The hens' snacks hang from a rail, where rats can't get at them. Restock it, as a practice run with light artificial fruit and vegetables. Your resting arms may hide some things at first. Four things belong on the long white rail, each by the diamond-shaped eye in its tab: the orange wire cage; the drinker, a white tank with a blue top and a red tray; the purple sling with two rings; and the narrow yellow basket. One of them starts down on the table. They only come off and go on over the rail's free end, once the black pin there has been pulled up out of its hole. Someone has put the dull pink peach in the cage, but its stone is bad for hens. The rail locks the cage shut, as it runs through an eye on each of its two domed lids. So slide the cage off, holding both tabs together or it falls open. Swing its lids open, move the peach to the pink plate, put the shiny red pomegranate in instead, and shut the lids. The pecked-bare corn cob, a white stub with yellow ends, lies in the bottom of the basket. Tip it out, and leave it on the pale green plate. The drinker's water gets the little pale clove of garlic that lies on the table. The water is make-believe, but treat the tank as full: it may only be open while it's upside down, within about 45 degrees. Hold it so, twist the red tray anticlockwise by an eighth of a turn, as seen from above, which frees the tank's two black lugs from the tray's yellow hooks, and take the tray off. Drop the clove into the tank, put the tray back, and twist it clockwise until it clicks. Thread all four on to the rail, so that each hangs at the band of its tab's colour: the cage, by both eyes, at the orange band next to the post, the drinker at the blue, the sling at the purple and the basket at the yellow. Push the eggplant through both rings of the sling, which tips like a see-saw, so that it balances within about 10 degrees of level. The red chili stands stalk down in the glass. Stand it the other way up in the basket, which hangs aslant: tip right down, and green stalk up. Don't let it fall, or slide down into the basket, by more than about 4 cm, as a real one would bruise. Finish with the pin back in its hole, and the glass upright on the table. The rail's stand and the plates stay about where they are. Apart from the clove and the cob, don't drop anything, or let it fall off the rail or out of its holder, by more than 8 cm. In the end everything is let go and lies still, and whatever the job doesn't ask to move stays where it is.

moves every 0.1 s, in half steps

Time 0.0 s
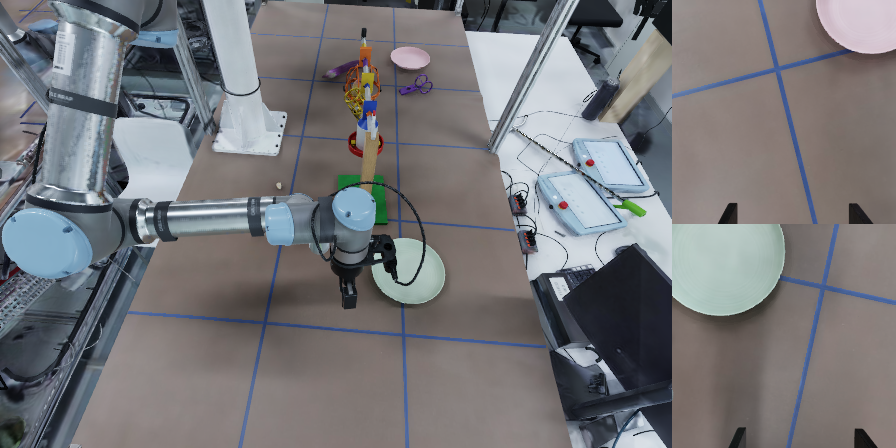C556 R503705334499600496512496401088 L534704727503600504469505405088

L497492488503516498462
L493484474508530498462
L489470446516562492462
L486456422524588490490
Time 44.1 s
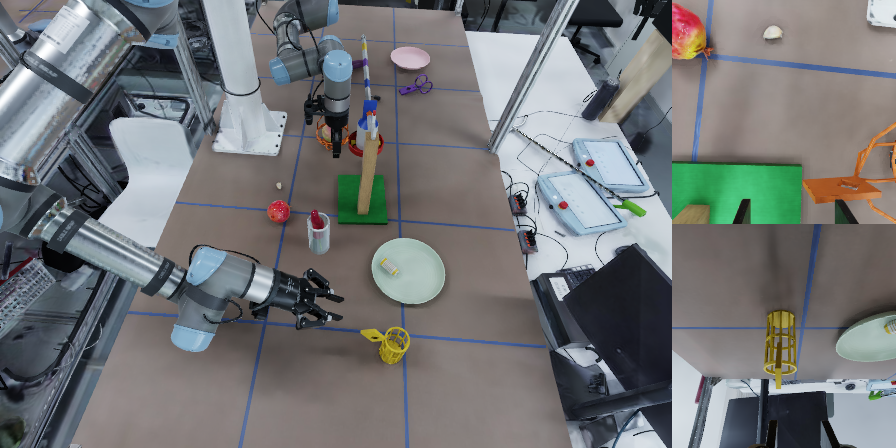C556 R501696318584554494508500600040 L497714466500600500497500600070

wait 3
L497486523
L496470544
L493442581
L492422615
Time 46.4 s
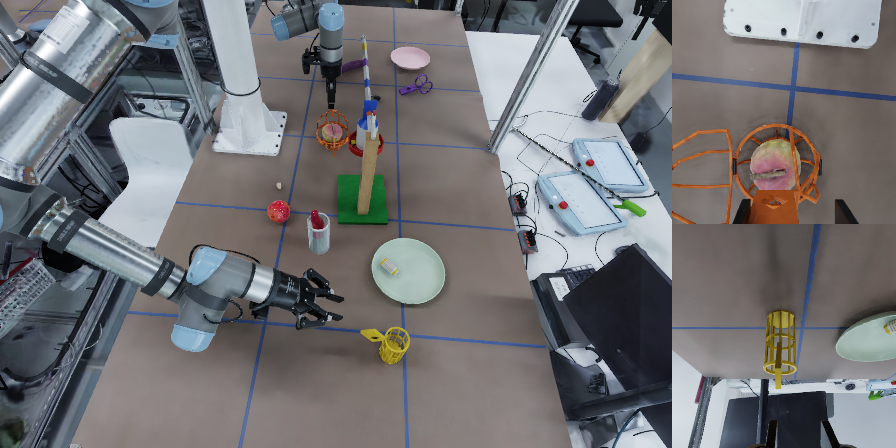C556 R501696318584554494508500600040 L492711528500600500497500600070

L499466580
L500466584
L499470587
L500474589
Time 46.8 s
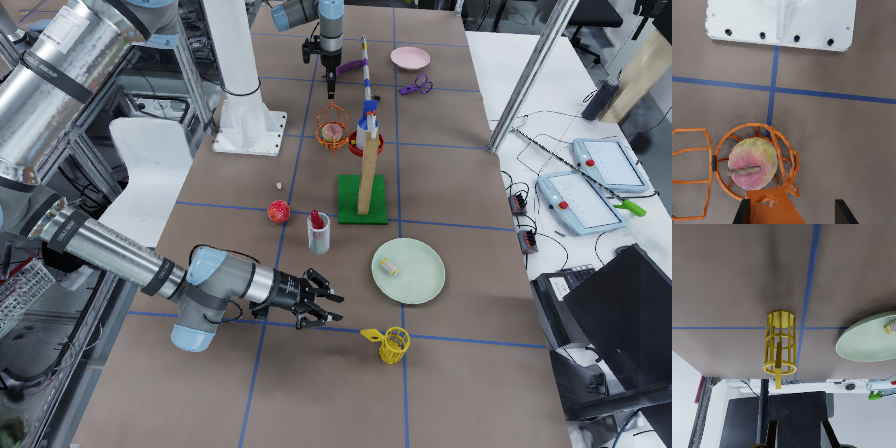C556 R501696318584554494508500600040 L492707537500600500497500600070

L498480590
L498486590
L499492592
L499496592
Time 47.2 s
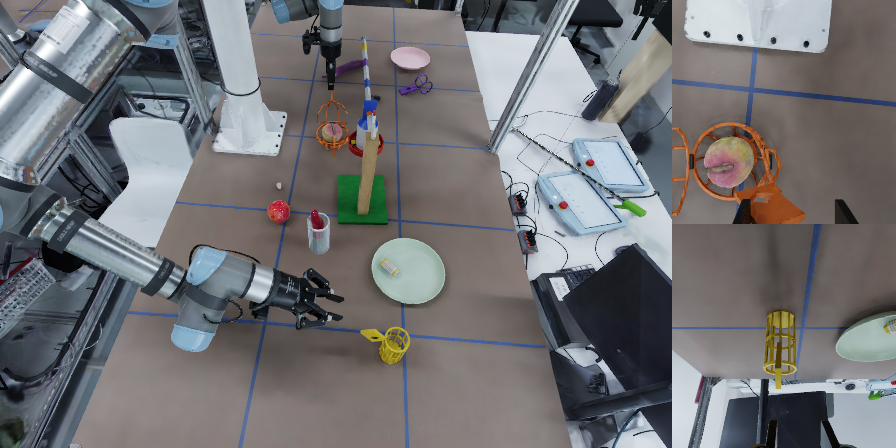C556 R501696318584554494508500600040 L492705546500600500497500600070

L499502592
L499508592
L498514590
L500518589
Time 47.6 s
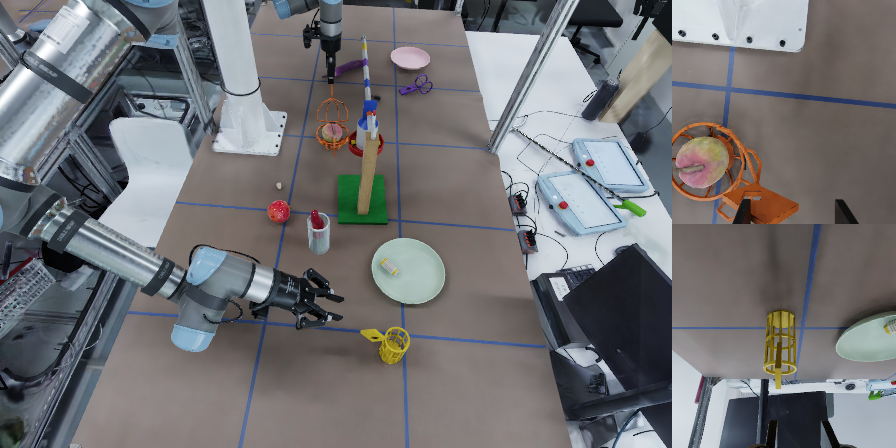C556 R501696318584554494508500600040 L491706557500600500497500600070

L498524585
L498528583
L499530575
L499532568
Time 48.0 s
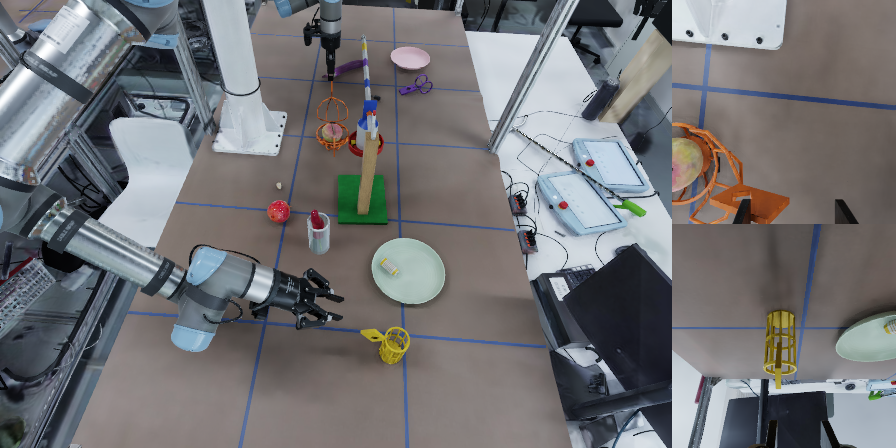C556 R501696318584554494508500600040 L491709568500600500497500600070

L498530559
L500530554
L500526547
L501524541
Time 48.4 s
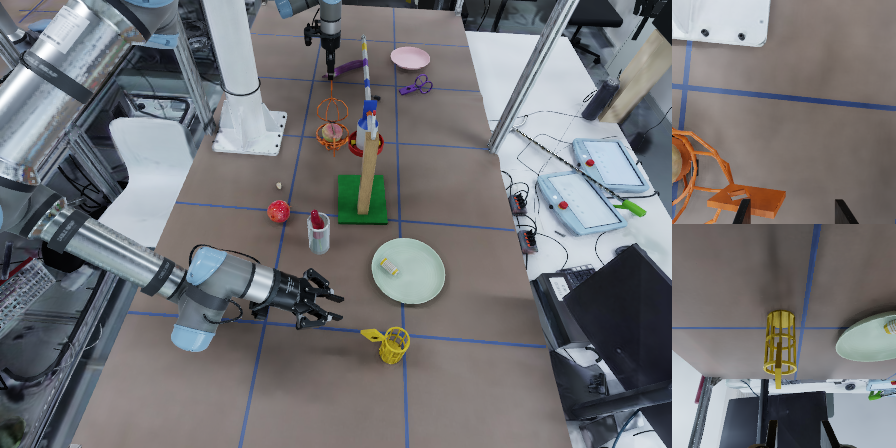C556 R501696318584554494508500600040 L491713574500600500497500600070

L501518529
L501512521
L500506512
L500502507
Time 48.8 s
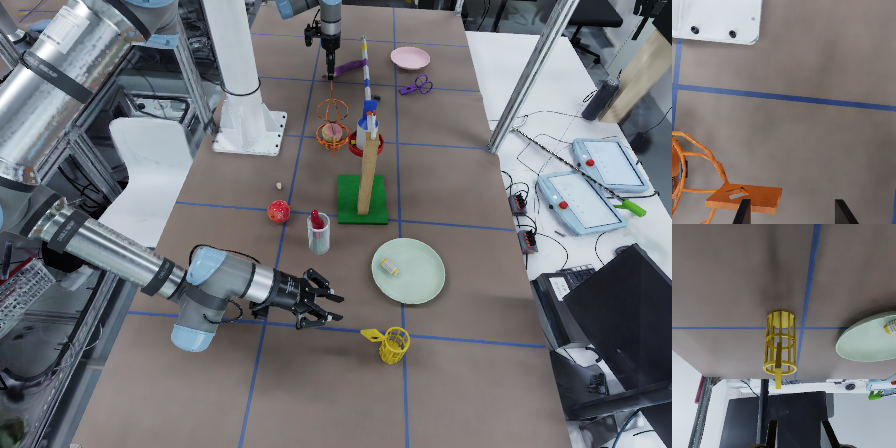C556 R501696318584554494508500600040 L491715577500600500497500600070

L500500504
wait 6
L500474500
L500448500
L502424476500502500518
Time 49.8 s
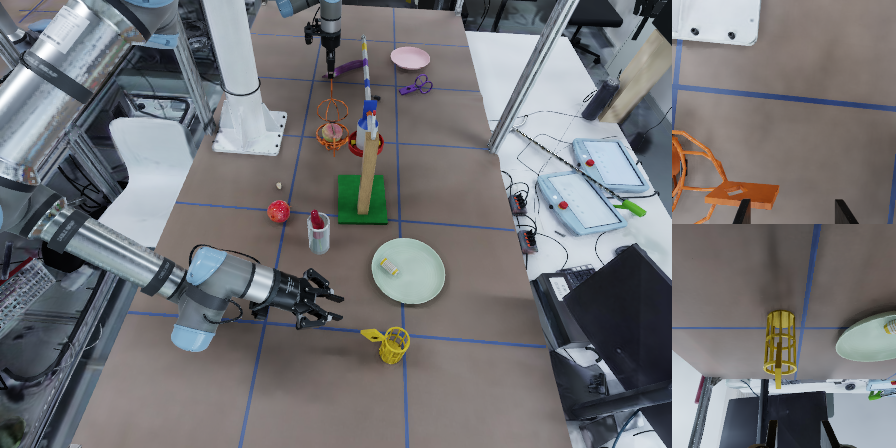C556 R501696318584554494508500600040 L491712578500600500497500600070

L505408450500502500518
L509438406500502500518
L511474372500500500518
L514510345500500500505
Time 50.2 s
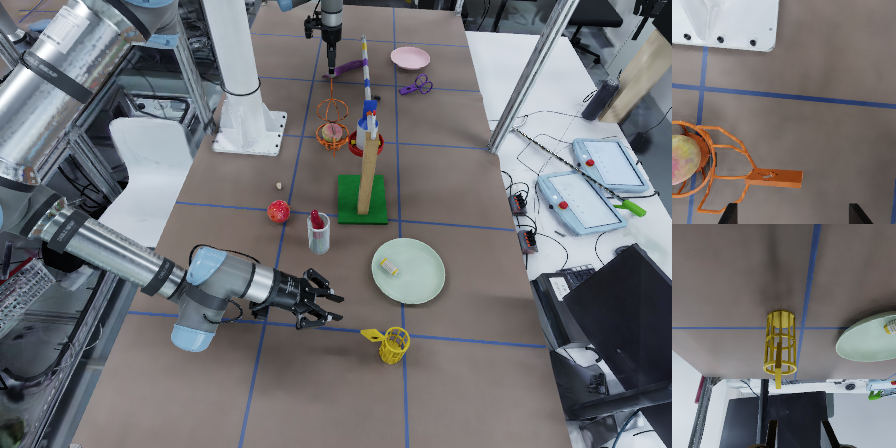C556 R501696318584554494508500600040 L492704568500600500497500600088

L516536329
L515548320
L517554315
L515554316
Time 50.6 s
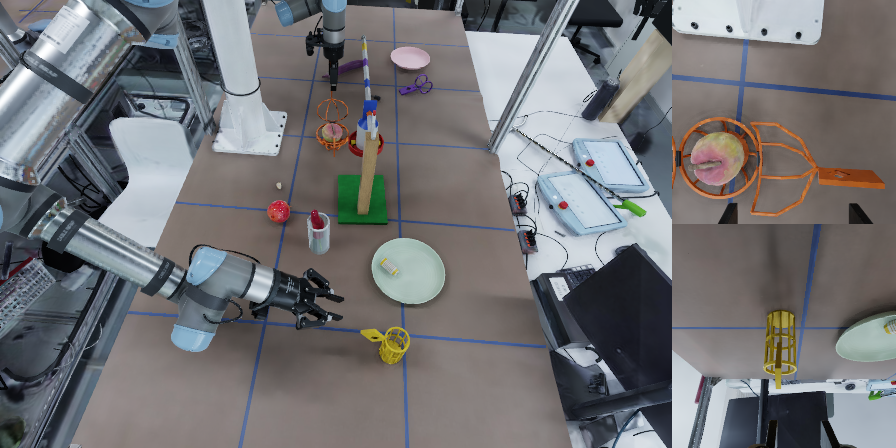C556 R501696318584554494508500600040 L494709547500600500497500600088

L515554316
L512548341
L510540366
L505528408
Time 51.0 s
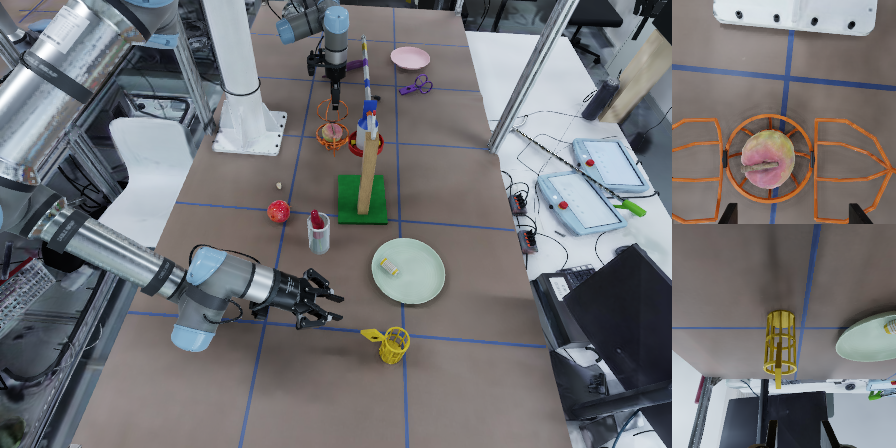C556 R501696318584554494508500600040 L496715528500600500497500600088

L503518442
L499510468
L499506482
L498504492
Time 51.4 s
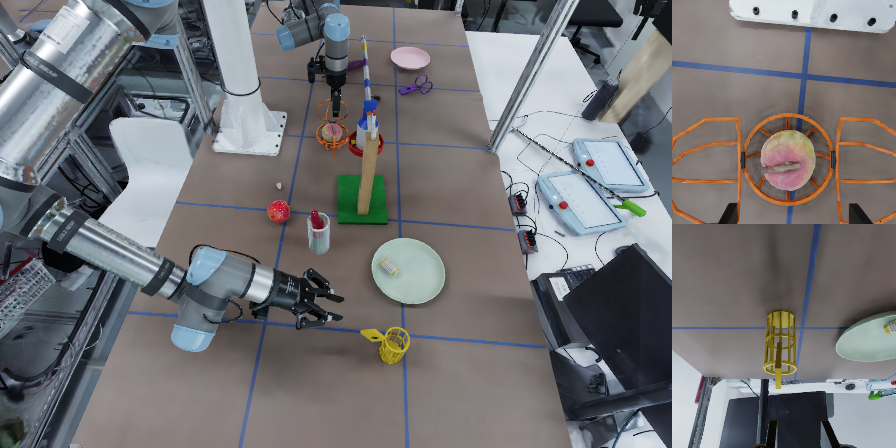C556 R501696318584554494508500600040 L496717522500600500497500600088

hold
hold
L500498504
L501498506
L501498506
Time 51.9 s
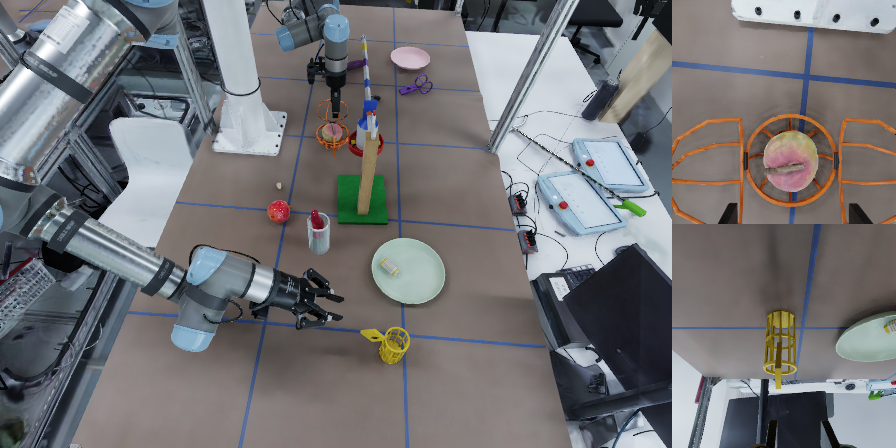C556 R501696318584554494508500600040 L496717521500600500497500600088

L501498506
L500500504
hold
hold
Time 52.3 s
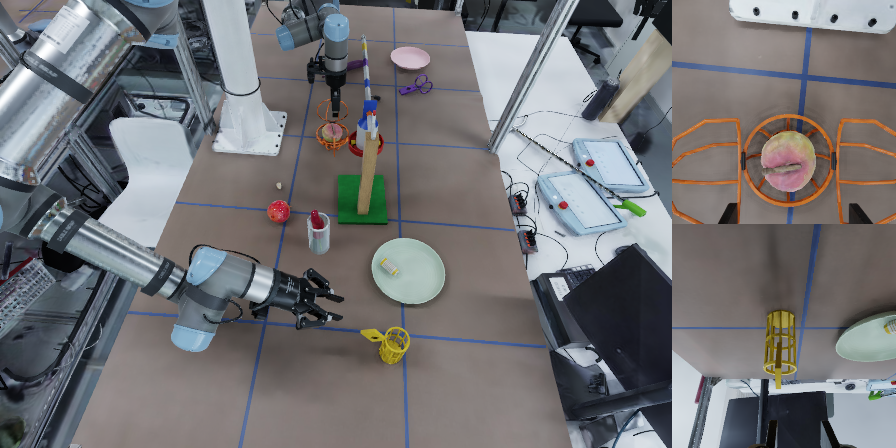C556 R501696318584554494508500600040 L496717522500600500497500600088

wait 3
L495522499500502500500
L487544498500504500500
L483574499
L478598499500506500500
L483606499
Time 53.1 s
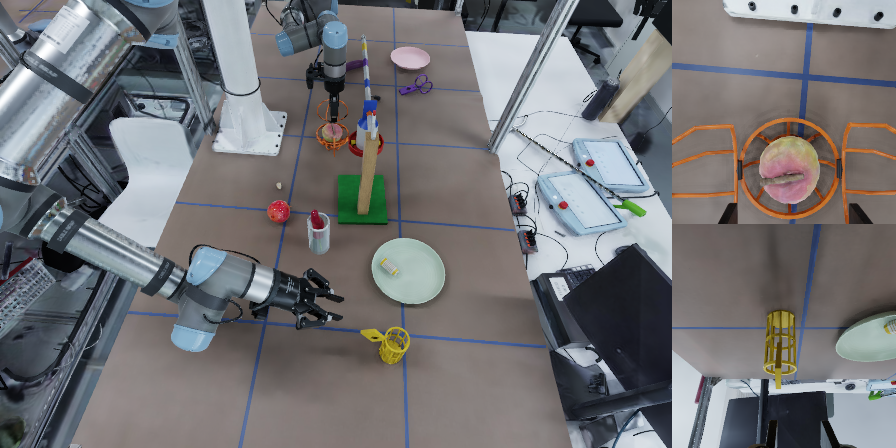C556 R501696318584554494508500600040 L495724522500600500499500600088

L488610500
L493608500
L496606500
L496592500
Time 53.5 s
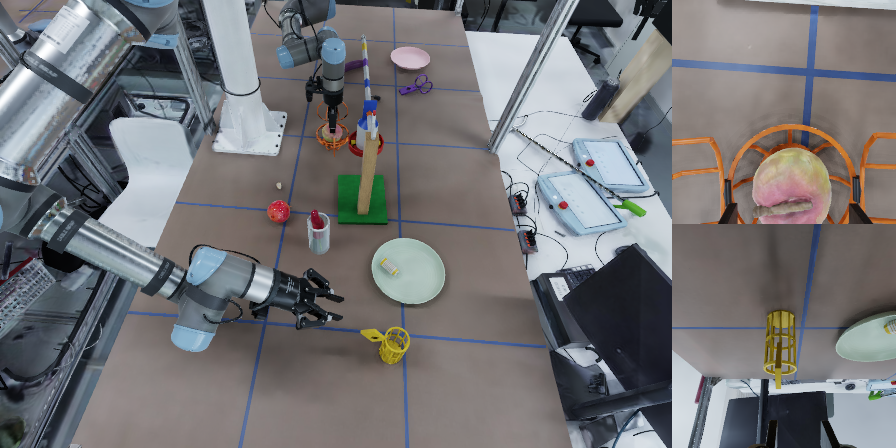C556 R501696318584554494508500600040 L494735522500600500500500600088

L496580500
L496564500
L497554502
L498538501
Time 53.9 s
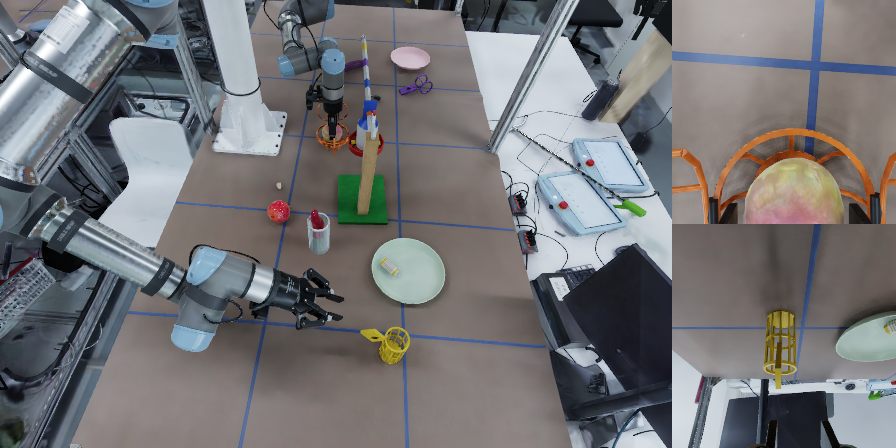C556 R501696318584554494508500600040 L494745522500600500500500600088

L498524501
L497514499500500500460
L497508499500500500460
L497506499500500500460
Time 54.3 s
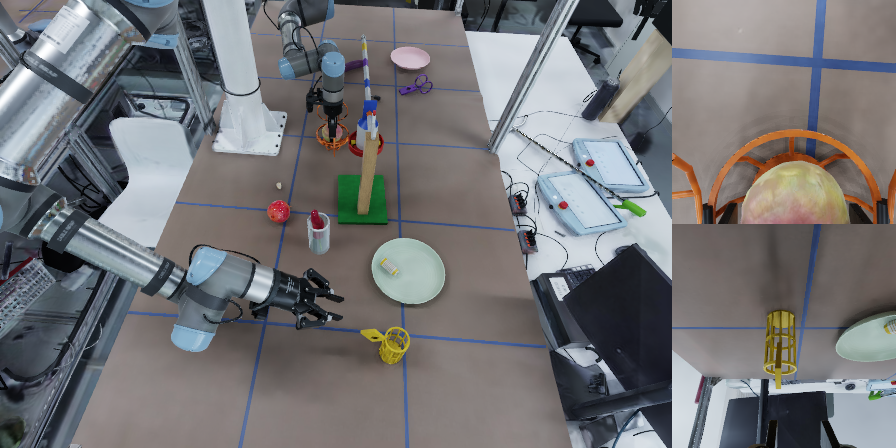C556 R501696318584554494508500600040 L494747522500600500500500600081

L497504499
L498504501500500500460
L497504502501500502460
L497504502501500502460
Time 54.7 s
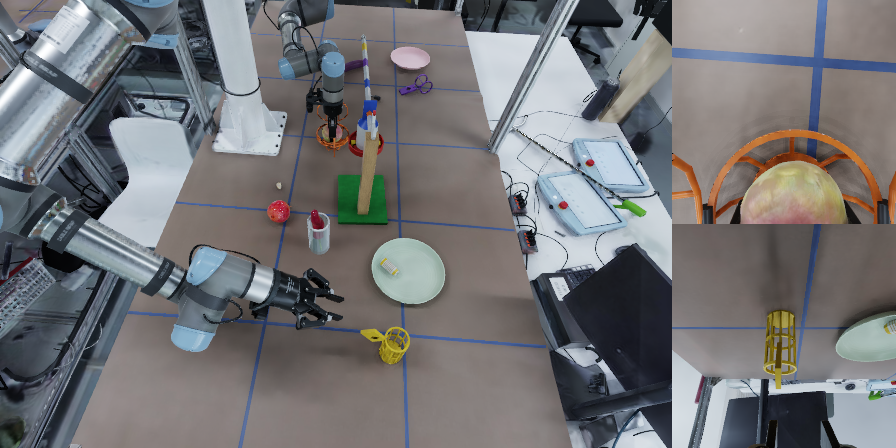C556 R501696318584554494508500600040 L494747522500600499500501600073

L497504502501500502460
L497504502
L497502502
L497502502
L497502502
L497502502
L497502502
L497502502
L497478502
L497452502
L496418505
L499388503
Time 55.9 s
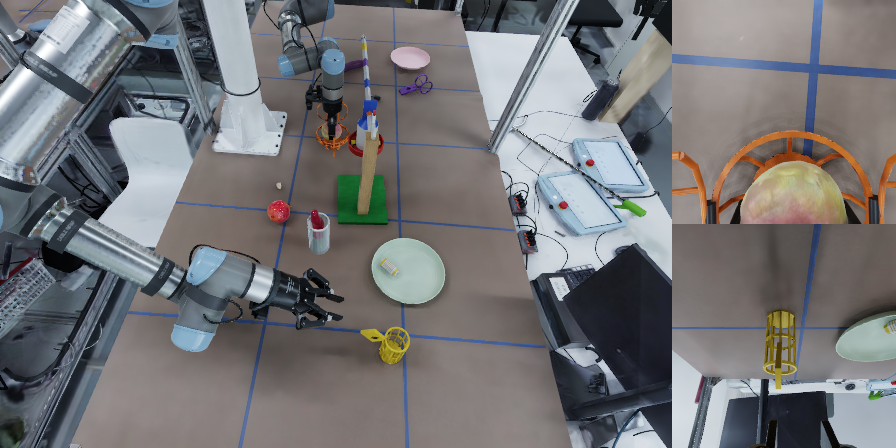C556 R501696318584554494508500600040 L493743522499600500500500600073

L503348517
L504318530
L506298557
L508286579
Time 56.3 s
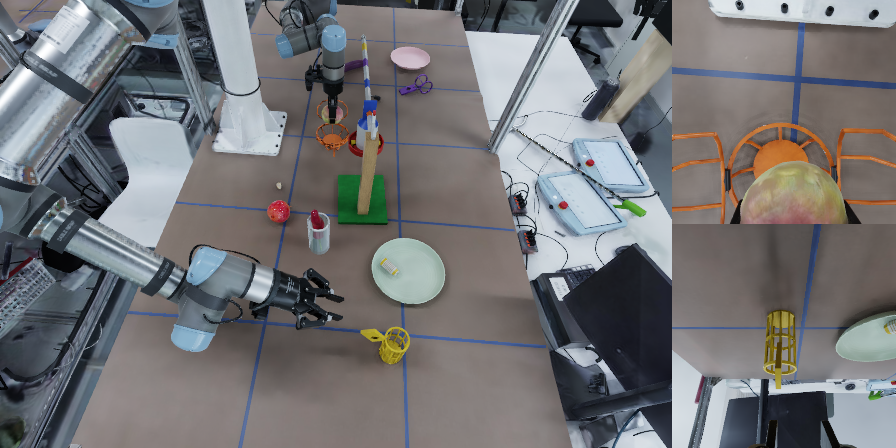C556 R501696318584554494508500600040 L494726525499600500500500600073

L511310622
L515338661
L520386696
L523426720
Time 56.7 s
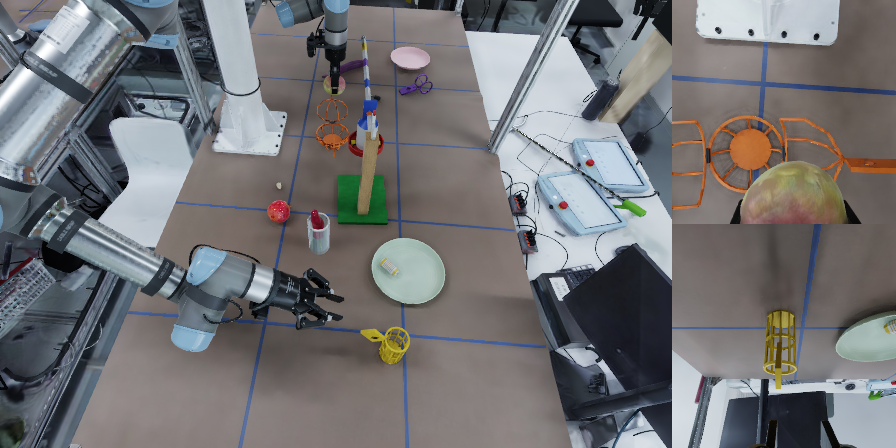C556 R501696318584554494508500600040 L496703543499600500500500600073

L524456733502486499490
L526476741505470497490
L533488741507446496490
L542496741510426497490
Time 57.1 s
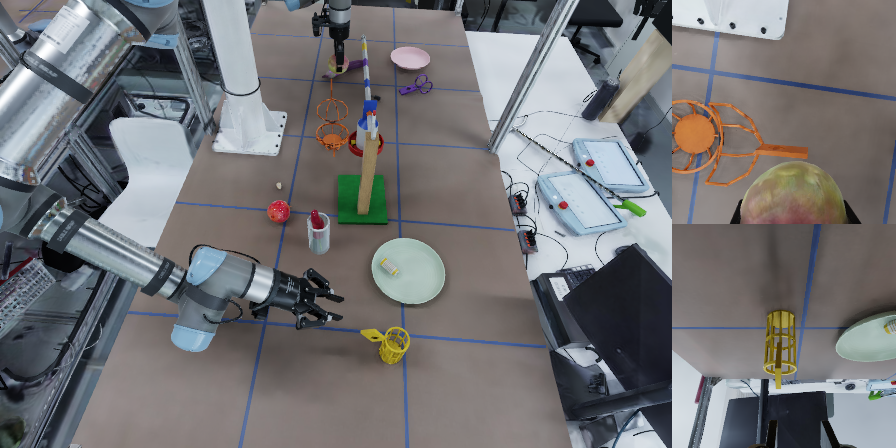C556 R501696318584554494508500600040 L499700572500600502489498599073

L566506733510412497490
L587512725509402495490
L616522708507398496490
L637530693504394495490
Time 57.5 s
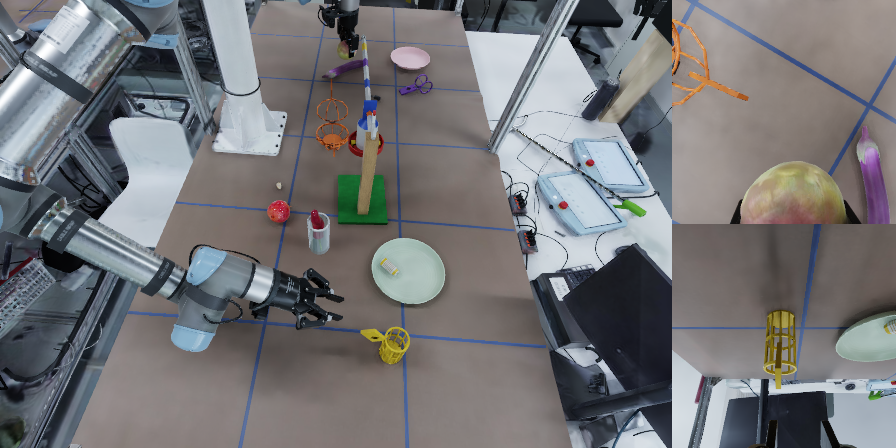C556 R501696318584554494508500600040 L507701596500600506457495590073

L657540679502392496490
L671544670501390495490
L678546664499390494490
L681548661497390495490
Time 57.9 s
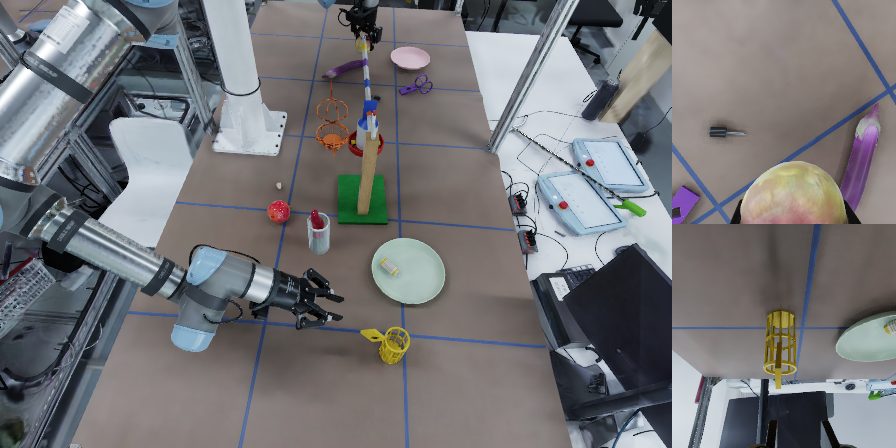C556 R501696318584554494508500600040 L529707619500600507418496557073

L683548660492390495490
L685548659491388496490
L685548659490396495490
L686548657488404496490
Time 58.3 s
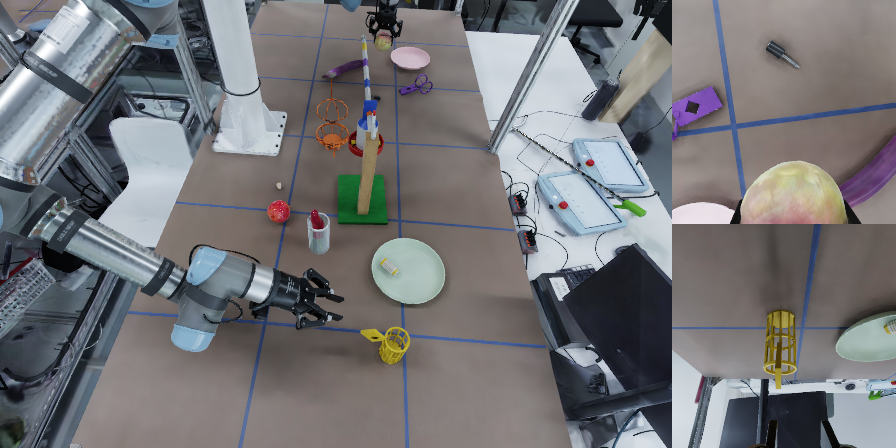C556 R501696318584554494508500600040 L552713639499600503401499515073

L685556655491430496490
L681564653493454497490
L671590644497474499490
L661612639497488499490
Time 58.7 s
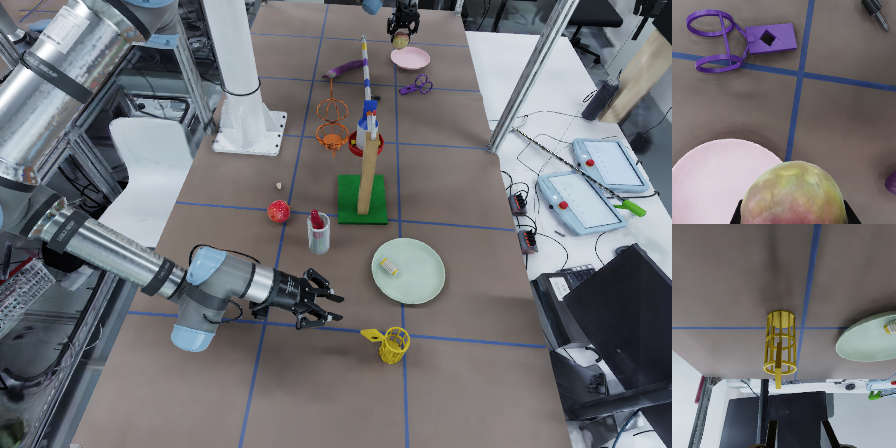C556 R501696318584554494508500600040 L573722657500600501400500491073

L640628619
L618636602
L582620570
L552604543
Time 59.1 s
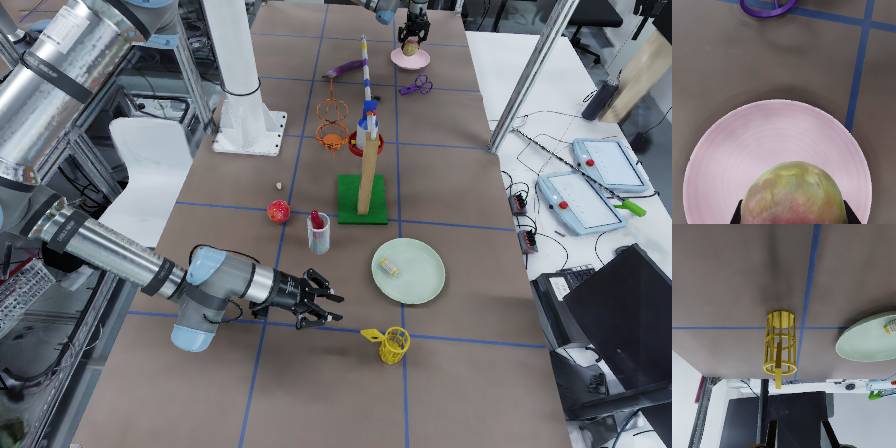C556 R501696318584554494508500600040 L587736669500600500401500490073

L528580523
L512564509
L505542501
L503526498
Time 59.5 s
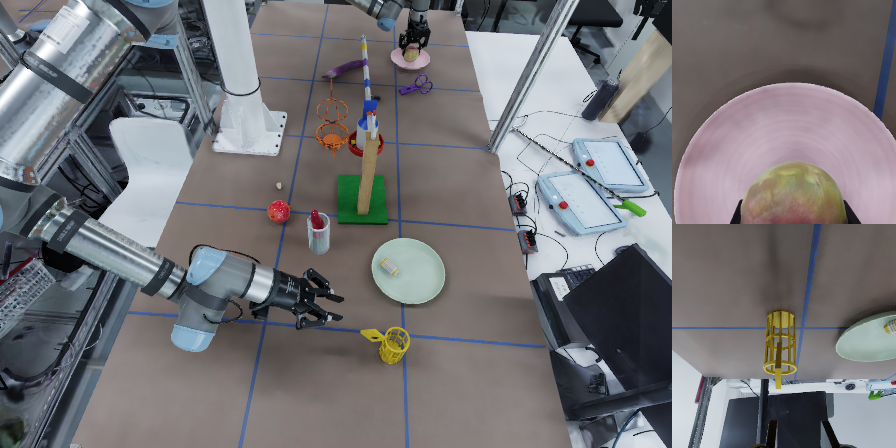C556 R501696318584554494508500600040 L590746672500600500401500490073

L502512496500500500515
L502506496500500500515
L501504497500500500515
L501504497502500499515
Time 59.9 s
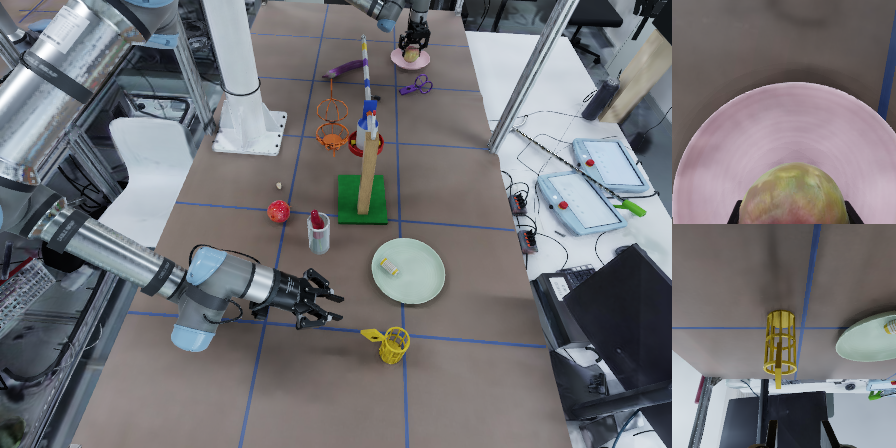C556 R501696318584554494508500600040 L591747672500600500401500490082

L501502497500500500511
hold
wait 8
L498474501
L498448501
